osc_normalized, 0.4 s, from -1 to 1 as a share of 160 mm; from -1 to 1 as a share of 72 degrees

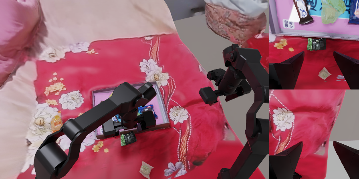R 321 -402 108, -3 0 -100, 14 -99 -1, 69. L 262 -30 72, -2 3 -100, 10 -99 -3, 67. Camera -57 -3 803, 57 -9 -82, -15 -99 0

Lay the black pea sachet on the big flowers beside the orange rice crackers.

[0.000, 0.000, 0.000, 0.000, 0.000, 0.000, -0.64, 0.014, 0.017, 0.001, 0.004, -0.003, 0.006, -0.55]
